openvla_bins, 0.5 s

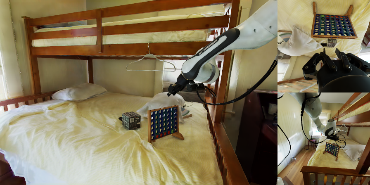R 216 11 898, -38 64 67, -82 10 -57, 47. Camera 523, 2 -98 -20

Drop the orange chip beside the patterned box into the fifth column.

128 128 128 129 128 128 135
